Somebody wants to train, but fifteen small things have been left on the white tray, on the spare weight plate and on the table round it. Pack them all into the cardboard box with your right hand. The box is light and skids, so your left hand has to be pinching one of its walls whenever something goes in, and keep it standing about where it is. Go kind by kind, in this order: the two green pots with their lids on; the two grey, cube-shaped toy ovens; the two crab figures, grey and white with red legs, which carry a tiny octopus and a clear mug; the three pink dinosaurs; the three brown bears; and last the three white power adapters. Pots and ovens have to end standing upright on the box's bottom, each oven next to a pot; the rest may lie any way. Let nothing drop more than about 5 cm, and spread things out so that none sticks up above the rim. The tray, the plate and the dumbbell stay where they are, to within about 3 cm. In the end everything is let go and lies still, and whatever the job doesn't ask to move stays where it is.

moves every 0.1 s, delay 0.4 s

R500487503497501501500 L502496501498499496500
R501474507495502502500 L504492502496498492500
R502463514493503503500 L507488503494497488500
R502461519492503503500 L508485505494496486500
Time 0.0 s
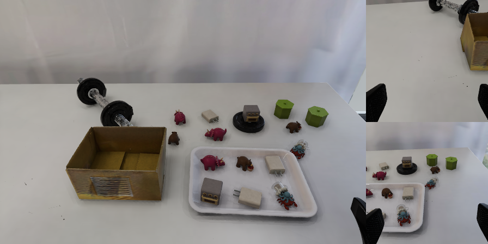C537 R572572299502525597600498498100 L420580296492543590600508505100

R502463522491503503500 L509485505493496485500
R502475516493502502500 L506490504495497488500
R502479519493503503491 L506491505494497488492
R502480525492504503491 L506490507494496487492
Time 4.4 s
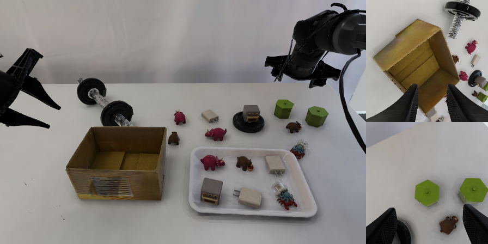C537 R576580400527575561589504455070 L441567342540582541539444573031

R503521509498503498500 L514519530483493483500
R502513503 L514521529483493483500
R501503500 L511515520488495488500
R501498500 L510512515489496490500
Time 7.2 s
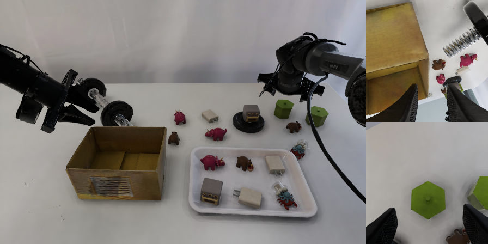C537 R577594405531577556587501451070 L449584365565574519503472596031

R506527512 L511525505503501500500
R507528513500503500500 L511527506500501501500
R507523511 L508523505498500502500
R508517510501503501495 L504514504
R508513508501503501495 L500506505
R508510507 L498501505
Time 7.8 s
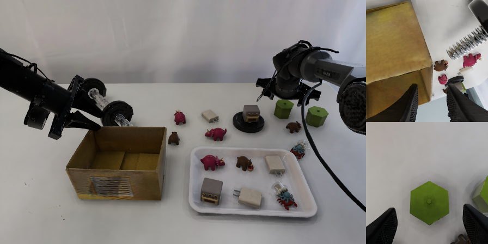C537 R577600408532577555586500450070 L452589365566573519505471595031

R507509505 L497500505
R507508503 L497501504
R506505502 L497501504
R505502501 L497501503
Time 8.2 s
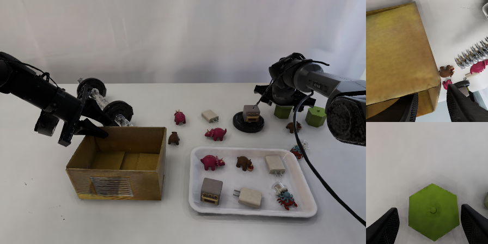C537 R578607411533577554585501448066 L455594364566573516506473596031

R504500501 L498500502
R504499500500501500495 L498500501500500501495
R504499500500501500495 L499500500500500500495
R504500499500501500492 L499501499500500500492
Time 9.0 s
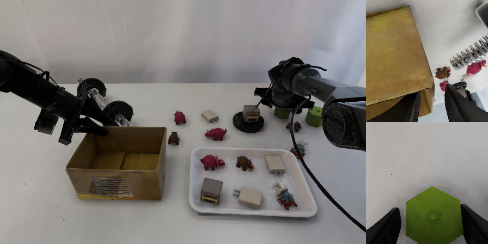C537 R579609412533577554585501447061 L454594366565574518505472596025

R500500500500500500492 L500500500500500500494
R500500500500500500492 L500500499500500500495
R500500500500500500495 L500500500500500500495
R500500500500500500495 L500500500500500500495
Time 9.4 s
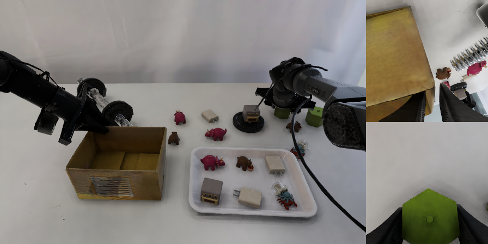C537 R580609412534577554584501446048 L454594366565574518505472596011

R500500500500500500506 L500500500500500500495
L500500500500501500495
R500497500 L500500500500501500506
R500494500
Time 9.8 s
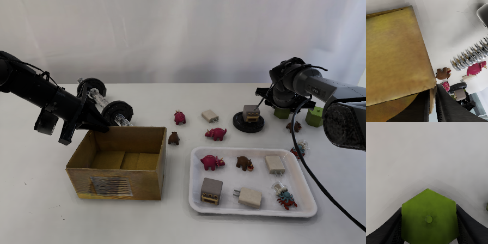C537 R580609412534577554584501446047 L454594366565574518505473596006

R500491500
R500492500
R499493500
R499494501
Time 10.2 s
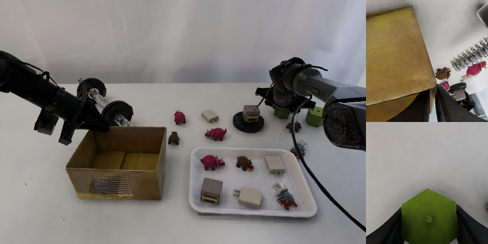C537 R580609412534577554584501446047 L454594366565574518505473596006

R498494501
R498494501
R498494501
R499494501
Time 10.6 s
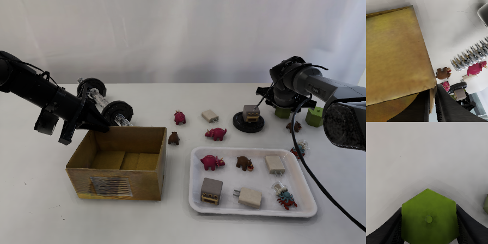C537 R580609412534578553584500446047 L454594366565574517505473596006

R499495501
R499496501
hold
hold
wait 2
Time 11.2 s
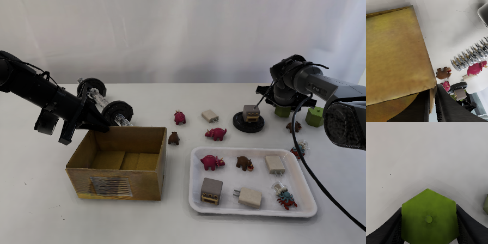C537 R580608412534577553584501446047 L454594366565574517505473596006

R496488495
R492476490500499500500
R480460483500494500500
R468451480500489501500
R457449479499484502500
R450450479499481502500
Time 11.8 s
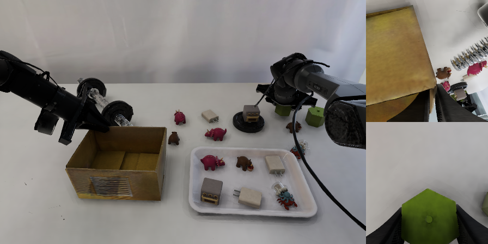C537 R580605411534577554584501446047 L454594366565574517505473596006

R452464479499482502500
R456477480498484501500
R458486481498485501500
R470495486498490501500
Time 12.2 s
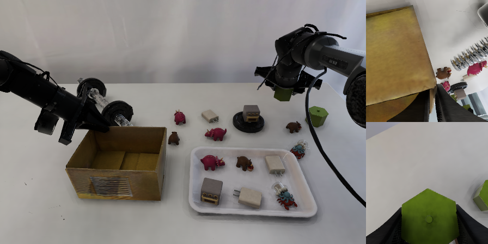C537 R569584405525577559591503458047 L454594366565574517505473596006

R468498486499490501500
R464499485499490501500
R458499483500488501500
R465498488501490501500
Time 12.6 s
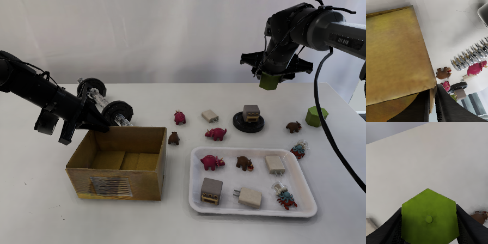C537 R557576400514578562596505472047 L454594366565574517505473596006

R463499488501490501500
R460501487501490502500
R457503485501489502500
R465504488501491502500
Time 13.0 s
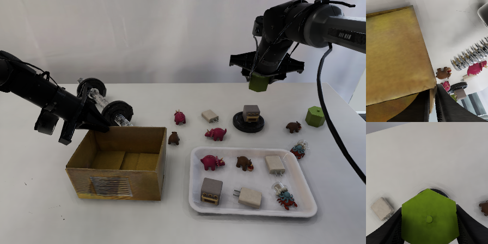C537 R546574394507579561598505483047 L454594366565574517505473596006

R464503488501491501500
R461503486501490502500
R457503484501489502500
R465503488501491502500
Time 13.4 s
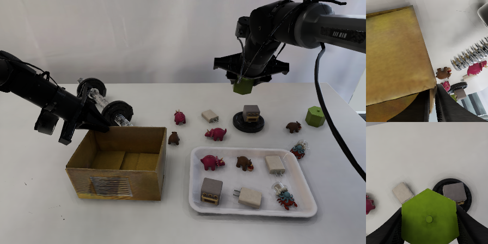C537 R537574390500579561599506492047 L454594366565574517505473596006

R464503488501491502500
R462503486501490502500
R457503483501489502500
R466502487501491501500
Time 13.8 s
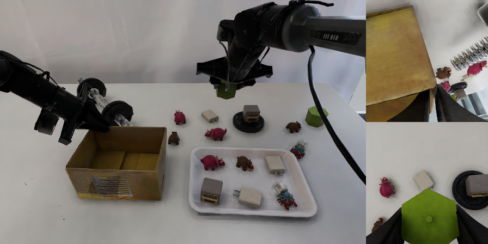C537 R525574385493579561600507502047 L454594366565574517505473596006

R464502486501491502500
R461503485501490502500
R457502484501489502500
R465502487501491502500
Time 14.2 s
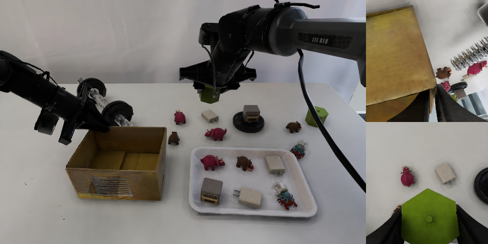C537 R514574380486579560599509512047 L454594366565574517505473596006

R464502487501491502500
R460502486501490502500
R456502485502489502500
R465504489501491502500
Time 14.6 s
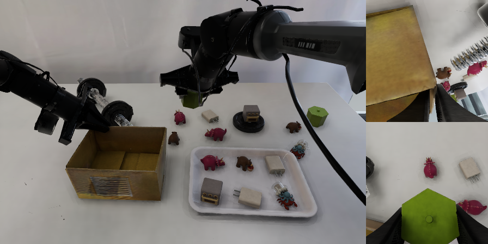C537 R503574375479579558597510522047 L454594366565574517505473596006

R464506488500491502500
R461505487500491502500
R458505485501490502500
R466506487500492501500
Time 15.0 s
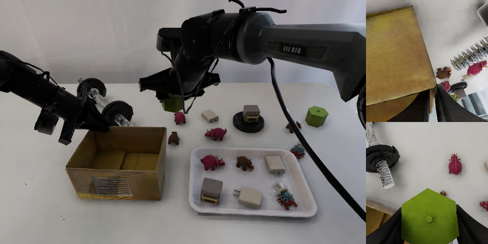C537 R492574369472578556594511532047 L454594366565574517505473596006

R469507487500492501500
R473507489499493501500
R477507491499494500500
R479508491499495500500
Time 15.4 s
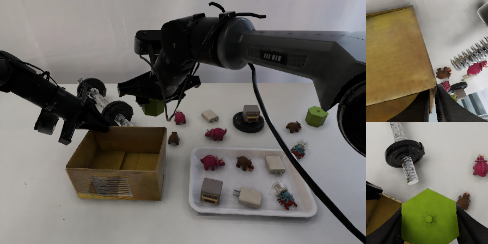C537 R481573365465577553590512541047 L454594366565574517505473596006

R482508492499496500500
R485508493499497500500
R487508494499497500500
R488508494499497500500
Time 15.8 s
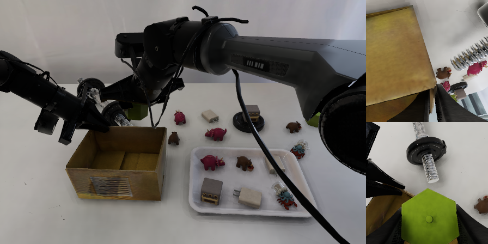C537 R473573362460576551587514547047 L454594366565574517505473596006

R487507494499497500500
R487507494
R490507495
R493508497
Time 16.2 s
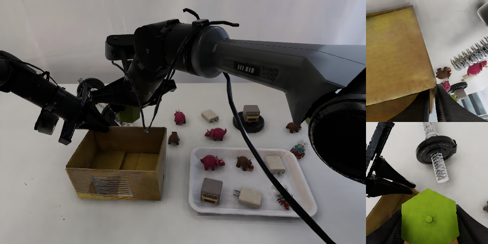C537 R469573360458576550585514551047 L454594366565574517505473596006

R495508498
R496508499
R496507498
R497507498
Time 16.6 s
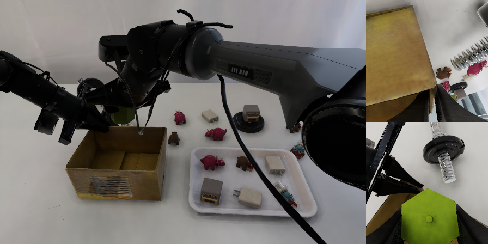C537 R466573359457576549584514552047 L454594366565574517505473596006

R497506498
R498504499
R499502500
hold
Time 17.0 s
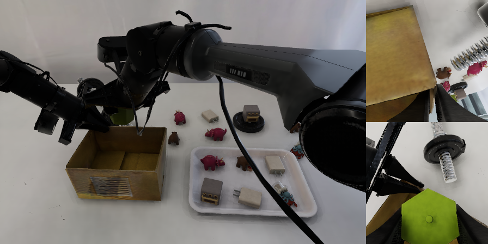C537 R466574359457576548584514552047 L454594366565574517505473596006

hold
hold
R488502496500497500500
R475504491500495501500
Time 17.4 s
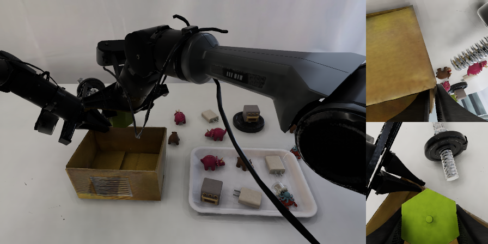C537 R466575358458577548584514552047 L454594366565574517505473596006

R469515487500493501500
R468525485500493500500
R474526488500494500500
R484530495501496500500
R493533501
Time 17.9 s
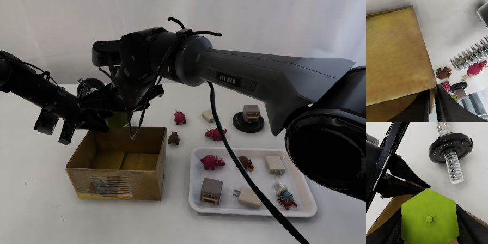C537 R462576358456576547583515554047 L454594366565574517505473596006

R498532504
R499535503
R499533502
R499529501
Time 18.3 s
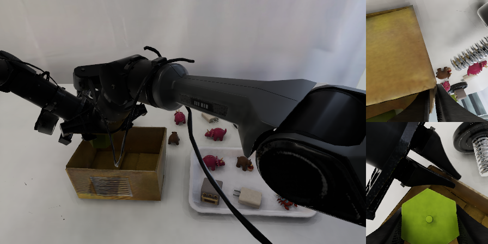C537 R454587353453577543580515559047 L454594366565574517505473596006

R499524501
R499517501
R497512503
R496509505
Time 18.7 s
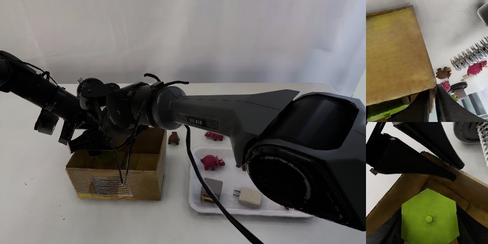C537 R454598353454577543580515558047 L454594366565574517505473596006

R495508506
R494505507
R495503507
R495503507
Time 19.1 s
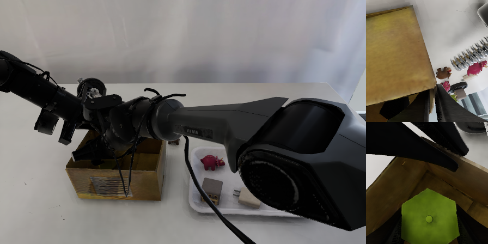C537 R454603354454577543580515559047 L454594366565574517505473596006

R497504506
R499504504
R501504502
R502504501500500499514
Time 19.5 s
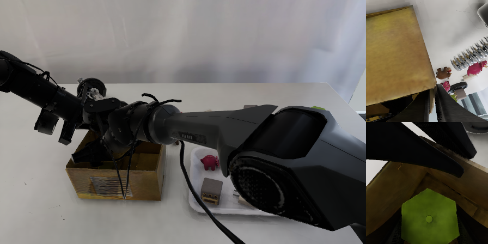C537 R452606355453577544579515559047 L454594366565574517505473596006

R502504501500500499509
R503504501
hold
hold
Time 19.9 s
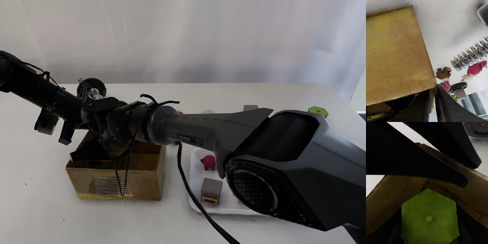C537 R451606356452576544579515559050 L454594366565574517505473596006

hold
hold
hold
hold
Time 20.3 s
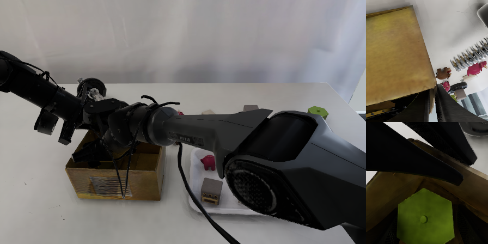C537 R451607357453576544579515559057 L454594366565574517505473596006

R499498500
R499497500
R499498500
R499498500
R499497501
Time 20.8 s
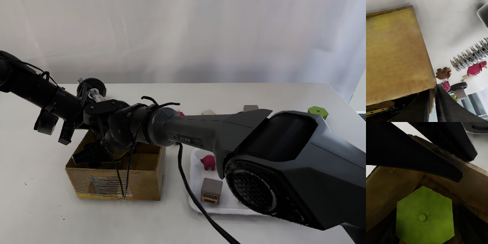C537 R451607356453577544579515559057 L454594366565574517505473596006

R499497501
R499498501
R499498501
R499498501
R499498500
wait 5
R506488495
R511478490
R508459489
R502446491
R515450497498501498500
R531459502498502497500
R545479509497503496500
R551496513497504496500
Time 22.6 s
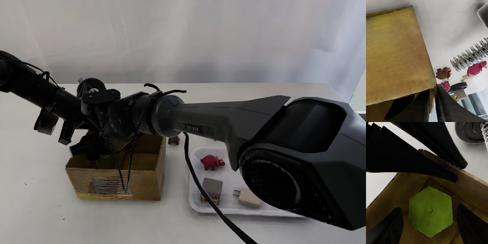C537 R452595354451575545579516559057 L454594366565574517505473596006

R552509512496505495500
R537512507496503496500
R534508508497503497505
R537505509498503498505
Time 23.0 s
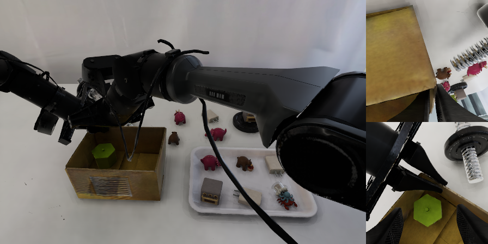C537 R460581356452574547580515558057 L454594366565574517505473596006

R544504511498503498500
R534504510499503499500
R534505510498503499500
R537506509498503498500
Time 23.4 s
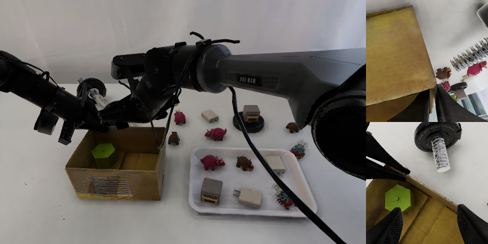C537 R474582359457578546583514554061 L454594366565574517505473596006

R543507510498504498500
R534507508498503498500
R534507509498503498500
R537507509498503498500
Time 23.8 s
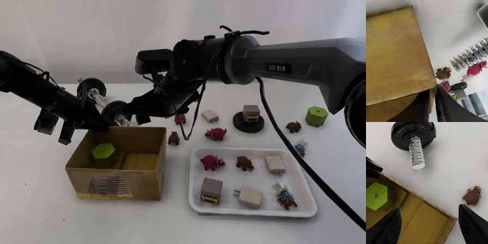C537 R485582363459578547585513551061 L454594366565574517505473596006

R544508510497504498500
R535508507497504498500
R535509507497504498500
R537510506497504498500
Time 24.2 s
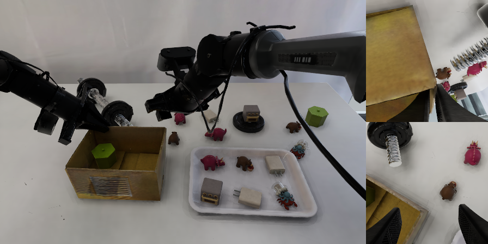C537 R496582366462579548587512548061 L454594366565574517505473596006

R544511507496504497500
R534510505497503498500
R535510505496503498500
R537511504496503498500
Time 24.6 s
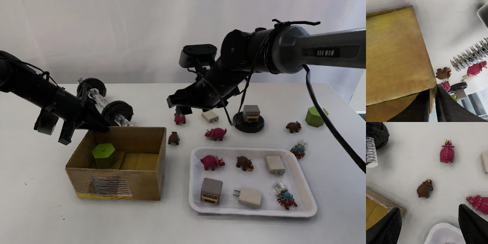C537 R506582370465580549589511544061 L454594366565574517505473596006

R543512506495504498500
R534512502495503498500
R534512502495503498500
R536513503495503498500
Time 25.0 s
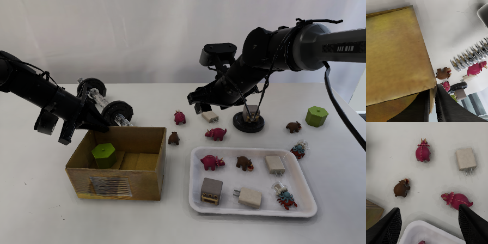C537 R518583374469580551591510540061 L454594366565574517505473596006

R542515505494504498500
R533514502495504498500
R533515503495504498505
R535514505495503498505
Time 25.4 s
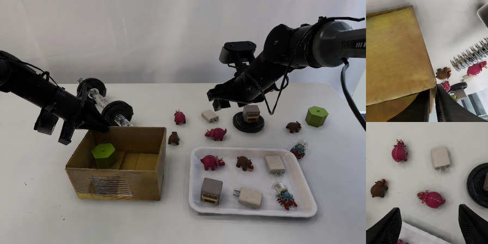C537 R528583377472581552593509536061 L454594366565574517505473596006

R543515507494504498500
R534514504495503498500
R534514504495503499500
R535514505495503498500
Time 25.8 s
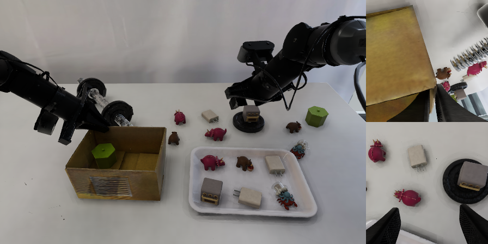C537 R541585380477582552595507531065 L454594366565574517505473596006

R542514507495503498500
R533513503495503499500
R533513503495503499500
R536514504495503498500
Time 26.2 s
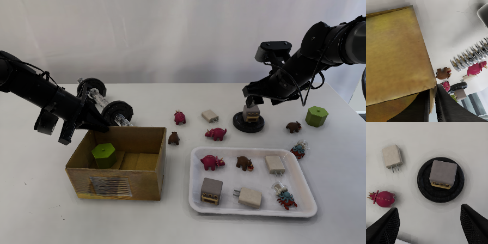C537 R552586384480583552596506526065 L454594366565574517505473596006

R542515506494503498500
R533514503495502498500
R534514503495503498500
R536514504495503498500
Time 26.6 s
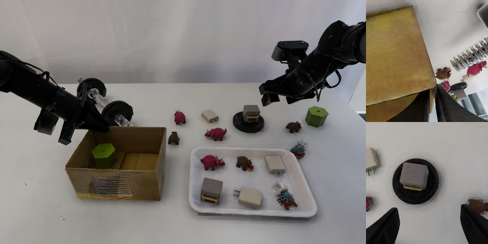C537 R563587387484584552598506521065 L454594366565574517505473596006

R542514506494504498500
R533514502495503499500
R533514501495503499500
R532514502495502499500
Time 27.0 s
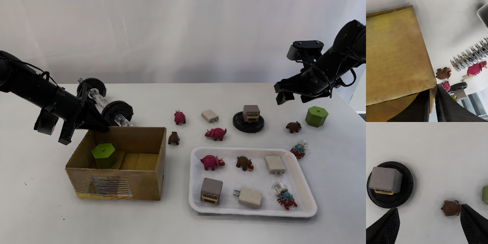C537 R573588390487585551598504518065 L454594366565574517505473596006

R533513503494502499500
R531513501494502499500
R523513498495502499500
R518513497495502500500
